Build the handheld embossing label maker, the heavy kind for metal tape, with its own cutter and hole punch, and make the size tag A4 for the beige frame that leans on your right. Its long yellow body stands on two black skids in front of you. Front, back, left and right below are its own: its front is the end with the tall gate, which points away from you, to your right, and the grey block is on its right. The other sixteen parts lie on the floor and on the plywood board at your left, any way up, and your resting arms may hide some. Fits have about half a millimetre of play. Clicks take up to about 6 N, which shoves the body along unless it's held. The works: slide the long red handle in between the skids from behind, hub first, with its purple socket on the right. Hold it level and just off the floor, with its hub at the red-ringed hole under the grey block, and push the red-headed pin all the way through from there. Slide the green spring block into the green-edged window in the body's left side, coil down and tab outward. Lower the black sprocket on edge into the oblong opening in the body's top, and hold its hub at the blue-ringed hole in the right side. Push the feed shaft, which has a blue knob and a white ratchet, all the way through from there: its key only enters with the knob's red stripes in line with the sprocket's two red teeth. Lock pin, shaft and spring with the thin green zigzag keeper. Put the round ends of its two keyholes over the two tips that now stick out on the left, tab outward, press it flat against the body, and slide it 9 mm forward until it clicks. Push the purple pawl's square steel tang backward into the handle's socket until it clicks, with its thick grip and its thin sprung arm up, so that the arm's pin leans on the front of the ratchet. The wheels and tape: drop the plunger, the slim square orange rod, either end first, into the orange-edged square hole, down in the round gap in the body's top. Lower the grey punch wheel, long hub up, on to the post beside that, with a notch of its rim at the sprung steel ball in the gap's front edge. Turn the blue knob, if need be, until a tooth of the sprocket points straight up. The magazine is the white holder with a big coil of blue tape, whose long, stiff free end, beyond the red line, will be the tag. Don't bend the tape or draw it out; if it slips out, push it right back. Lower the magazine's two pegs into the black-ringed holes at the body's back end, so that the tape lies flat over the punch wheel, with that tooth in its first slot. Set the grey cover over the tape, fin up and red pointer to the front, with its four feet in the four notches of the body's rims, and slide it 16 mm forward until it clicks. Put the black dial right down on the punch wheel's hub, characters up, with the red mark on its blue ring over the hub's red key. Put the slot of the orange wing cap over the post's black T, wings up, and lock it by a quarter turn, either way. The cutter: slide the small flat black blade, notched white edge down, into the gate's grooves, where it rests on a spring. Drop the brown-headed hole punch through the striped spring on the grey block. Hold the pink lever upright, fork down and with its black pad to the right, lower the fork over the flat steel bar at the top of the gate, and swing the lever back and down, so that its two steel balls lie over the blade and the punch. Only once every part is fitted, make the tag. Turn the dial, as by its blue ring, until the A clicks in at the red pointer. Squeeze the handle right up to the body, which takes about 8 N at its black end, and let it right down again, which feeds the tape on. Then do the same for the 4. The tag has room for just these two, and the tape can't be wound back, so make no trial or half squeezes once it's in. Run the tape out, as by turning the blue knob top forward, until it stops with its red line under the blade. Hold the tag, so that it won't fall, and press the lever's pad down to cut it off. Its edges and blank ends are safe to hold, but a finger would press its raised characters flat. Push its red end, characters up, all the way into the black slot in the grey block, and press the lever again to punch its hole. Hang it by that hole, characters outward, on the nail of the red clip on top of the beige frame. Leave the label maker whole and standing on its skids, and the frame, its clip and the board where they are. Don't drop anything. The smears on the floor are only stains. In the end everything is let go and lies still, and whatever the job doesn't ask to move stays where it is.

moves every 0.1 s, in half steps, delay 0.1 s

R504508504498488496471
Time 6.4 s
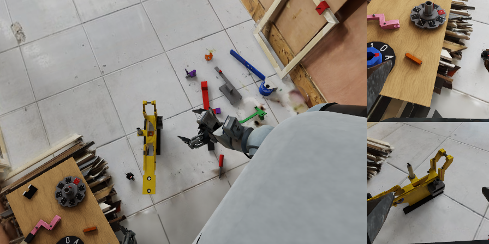C571 R499739330430558542550498586102e631664268 L440742246443561555568498573102e540664142

R510516510497474492471
R516520521500468489460
R518522522498466487468
R522532526498454482478
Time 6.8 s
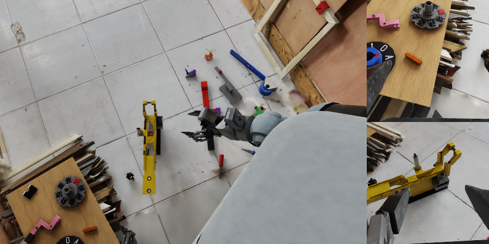C571 R501742331427563527533498594062e633662280 L440742246443561555568498573102e540664142

R528540534499440477491
R532544541503436476500
R534546543505438474500
R532548536506436476500
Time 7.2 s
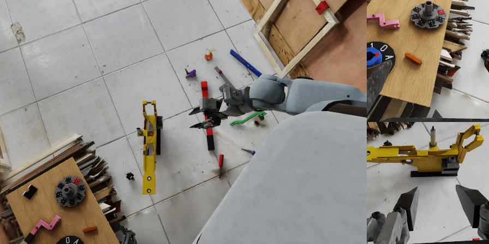C571 R506750336432574496491497600047e632657310 L440742246443561555568498573102e540664142

R531550537508436477500
R532554539511436477500
R532552539512436478500
R531552537515438481500
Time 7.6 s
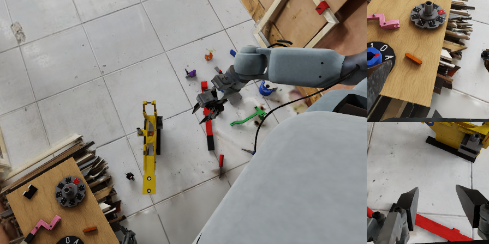C571 R514760343456585471440496580047e619655335 L440742246443561555568498573102e540664142

R528552537518438484500
R527554533519438485500
R526554530518438487500
R526554530518436490500
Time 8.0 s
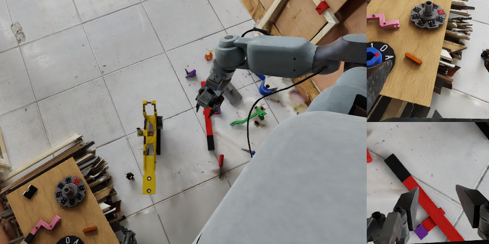C571 R520771351480593469410495543047e606660343 L440742246443561555568498573102e540664142

R526556530521436492500
R528556529522438494500
R526556525521438495500
R513534512511464497500
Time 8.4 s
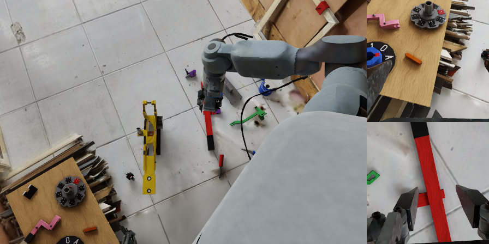C571 R526782358497598481400496497047e599664345 L440742246443561555568498573102e540664142

R504510498503490500500
hold
hold
hold
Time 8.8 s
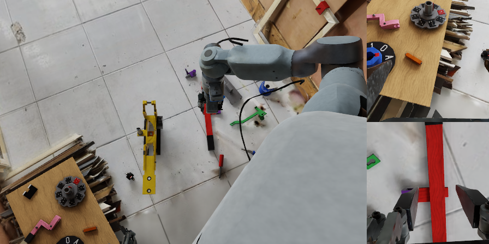C571 R526784358498598482400496492047e597665345 L440742246443561555568498573102e540664142

hold
R500518497
R500534494
R501538490
R501530493
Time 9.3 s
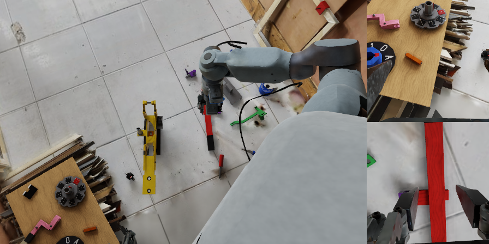C571 R526788357498598482400496492047e596667344 L440742246443561555568498573102e540664142

R500522497
R498518496499500499490
R498518496499500499490
R500516497499500499492
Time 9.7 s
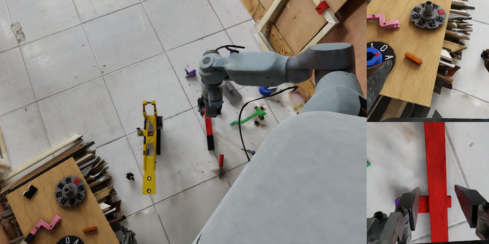C571 R526792357498598482400497492042e594669343 L440742246443561555568498573102e540664142

R501516496e490500505
R500516497e492498506
R501510499
R503504503501500499464
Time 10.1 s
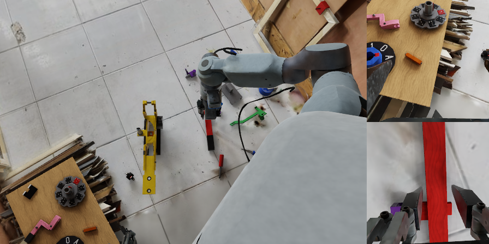C571 R526795356499598481400497492037e593669343 L440742246443561555568498573102e540664142

R500502500500500500464
R499502499500500500476
R499500499500500500478
R499500499500500500478
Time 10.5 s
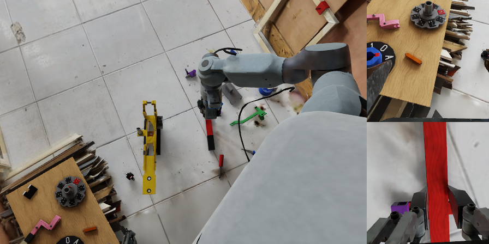C571 R526795356499598481400497492024e593669344 L440742246443561555568498573102e540664142

R499502499500500500477
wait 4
R499494499
R499486499
R499460499
R501440501
R496456504
R494484500
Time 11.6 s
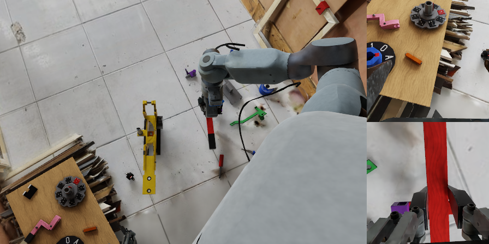C571 R526786357499598482400497492024e596666345 L440742246443561555568498573102e540664142

hold
hold
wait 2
R468474473500506500490 L507500510500506500473
R436450445501510501490 L515500519501514499473
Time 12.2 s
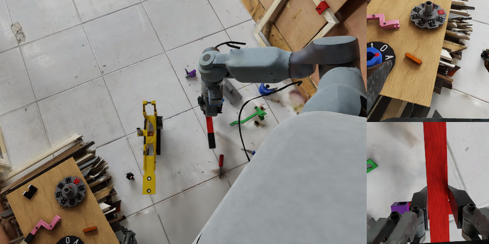C571 R526785355500598482400499495024e595666345 L441742246443561555569498573095e539664141

R409436425500510506490 L518500525503518500460e457496470
R410436426500510503490 L518500525503516500468e455498472
R410440429500510503490 L541502547503532500473
R407442429502512504490 L562502569504548498486
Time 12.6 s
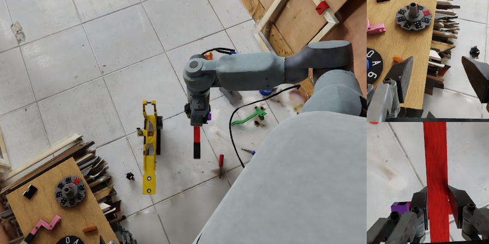C571 R511775342498598483400498502024e592669344 L445742251451560563578497563053e532663137

R410448426500512503490e448516506 L580508572500558500494
R410452426500510503490e437512512 L593512573497562500500
R411456428501510501490 L594518578492562500500
R411458425501512501490 L587522582487560502500
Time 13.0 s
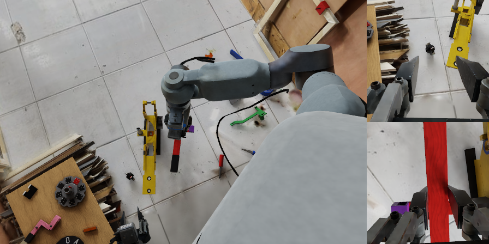C571 R492764326495599484401497513024e581673345 L465745266485562577598497521043e511668134

R446474452501506501490 L586524586485558505500
R481490485e478478529 L585526585480556506500
R503502506e492470531 L550514552489532503500
R500500511 L512500522500508503500
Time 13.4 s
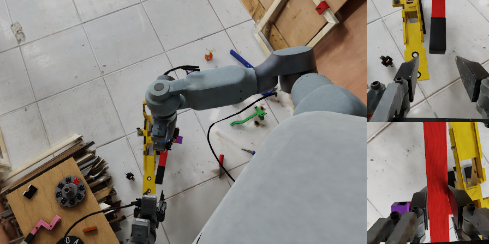C571 R485760319494599484401497516024e574675345 L480749281509570570599500487043e494677141

R502502504 L500504500
hold
hold
hold
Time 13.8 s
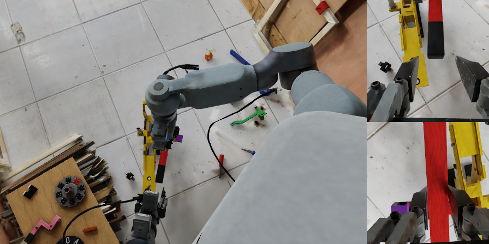C571 R485761319494599484401497516024e573673346 L480750280509570570599501487043e492679143

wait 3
L503516514
L505528527500502500500
L502524524
L499518518
L501518517
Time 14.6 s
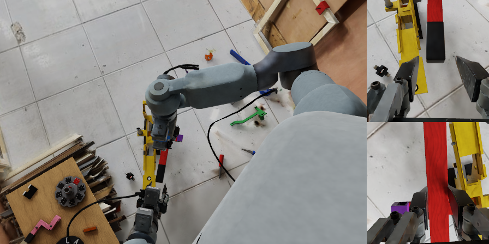C571 R485761320494599484401497516024e573673346 L481755284509571570599501486043e493682146

L502516518
L499514516
L499510513
L498510511500500500490
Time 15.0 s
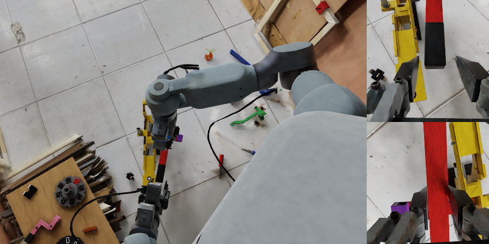C571 R485761320494599485401497516024e573673346 L482758287510571570599500486043e493685149

L498508511500500500490
L498508511500500500492
L499506510
L497504506501502501466
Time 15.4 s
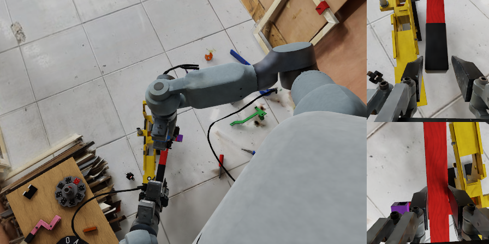C571 R485761320494599485401497516024e573673346 L482759289510571570599500486033e493686151

L497500503501502501467
L499500501500500500475e509502503
L500498500500500500475e509502503
L500498500500500500475
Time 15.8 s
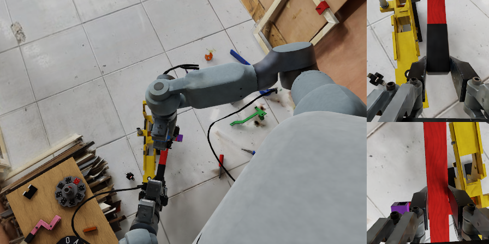C571 R485761320494599485401497516024e573673346 L482760290509570570599501486026e493686152

hold
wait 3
R499500499500500500516
R500500500500500500516
R500498500500500500514
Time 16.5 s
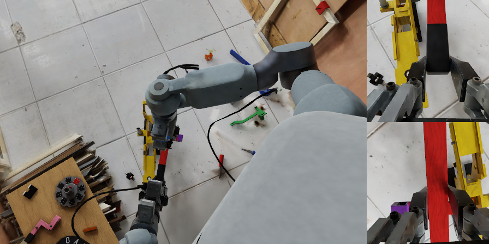C571 R485761320494599485401497516029e573673346 L482760290510570570599501486026e494686152

R500500500500500500505
hold
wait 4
R500478503
R500458506
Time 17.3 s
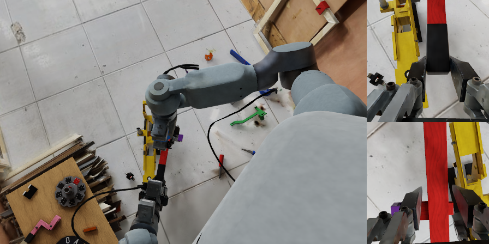C571 R486760320495599484401497516039e574671348 L482759290510570570599501486026e494686152

R503450511503490506500e507456537
R509456511506480508500e511444544
R529486508510458510500 L496520458499502499490
R537510496512440511500 L492540415
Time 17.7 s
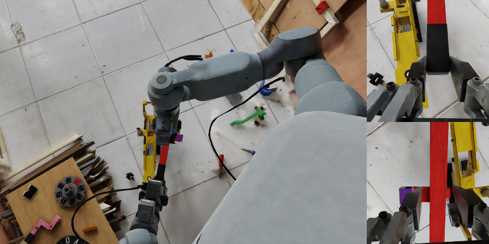C571 R487752323491599488400491500039e576664353 L482759288510569571599501485026e493684149

R545524493513434512500 L488558390497504500490
R544524492512434514500e532458519 L491558390497504500490
R548524490509436514500e537456519 L487558391497504500490
R547524494509436514500 L488558393497504500490
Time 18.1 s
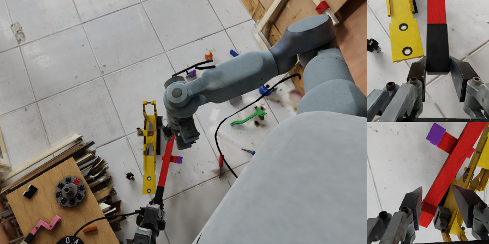C571 R494757323486599492413483453039e583657356 L479770267513570570598501482026e492676139

R547524494506436517500 L487560391
R548526490502436516500 L487560391499504499490
R552528491500438514500 L491540431
R549528491499438516500 L493518472
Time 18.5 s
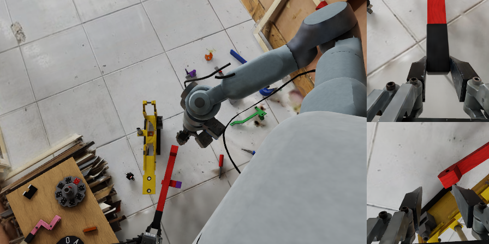C571 R500762323477596487447476418039e592649358 L477780247515571569598500479026e491669133

R554530495496438516500
R554532498495438514500
R554536501493438513500
R551534501492438514500
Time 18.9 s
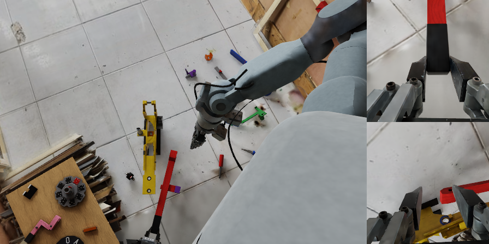C571 R508767320474592471495469405039e596642359 L477780248515571569598500479026e490669133

R551534507491440513500
R551536507489440512500
R547538508488438510500
R545538507486438509500
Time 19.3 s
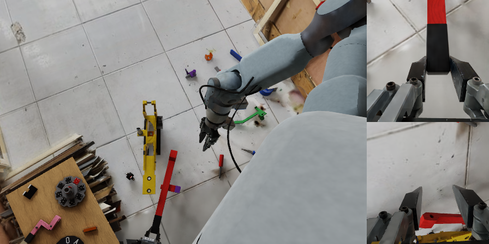C571 R517773319482586453541463417039e593641360 L477780248515571569598500479026e490669133

R543538510486440506500
R546538510485438505500
R544538509483438503500
R544540511483438501500
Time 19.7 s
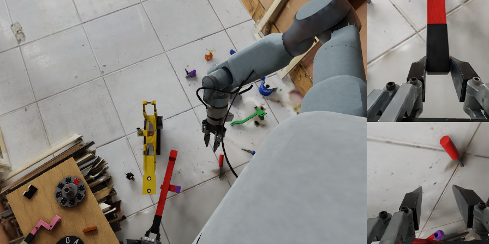C571 R526780318503579439575458450039e582647361 L477780248515571569598500479026e490669133

R544540511484438499500
R544538511484438499500e394534496
R529524510491466497500e429514499
R512510514500490497500
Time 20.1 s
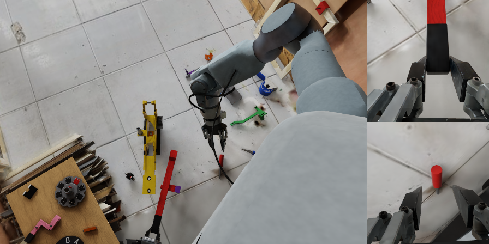C571 R533786317527572436588455487039e567654361 L477780248515571569598500479026e490669133

R507502510
R503500503
R503500503
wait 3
R505514489
R509524478
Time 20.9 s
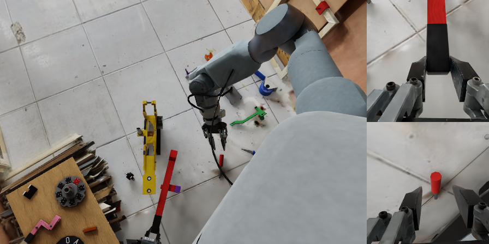C571 R534787318528572437588454486039e564654361 L477780248515571569598500479026e490669133

R510526471501498499500
R509520478e466496501
R504516481e459490506
R507508496
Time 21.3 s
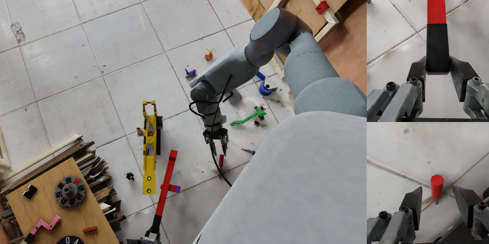C571 R535791313528572437588454487039e561656360 L477780248515571569598500479026e490669133

R506508497500498500489
R501510493500500500489
R501512490500500500492e472496501
R505512489e468494502
